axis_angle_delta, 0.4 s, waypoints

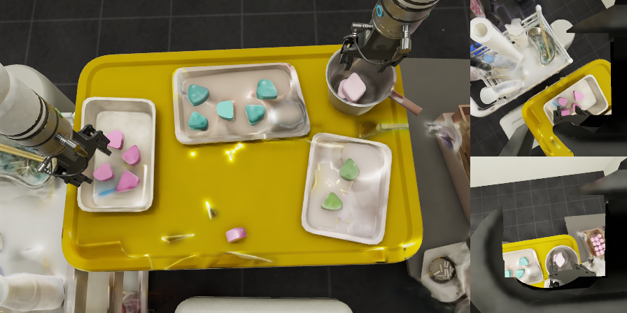R 478 -160 104, 10 1 -99, -8 -100 -2, 44. L 332 266 71, 0 0 -100, 86 -50 0, 46. Camera 164 4 700, 27 6 -96, 0 -100 -6

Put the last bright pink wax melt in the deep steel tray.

right position: 0.0 0.0 0.0; rotation: 0.44 0.47 -0.76 0.1; gripper: 4.4
left position: -2.5 -11.0 -1.5; rotation: -0.48 0.51 -0.72 22.7; gripper: 4.6
